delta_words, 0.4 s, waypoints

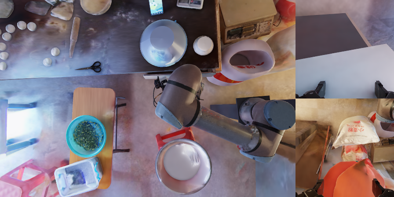R 1057 403 269, -5 88 47, -100 -1 -8, 87. L -21 1161 186, -19 68 71, -97 -26 -2, 88. Camera 1092, -11 99 4, 99 11 0

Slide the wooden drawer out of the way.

L away 16 tipnear 1
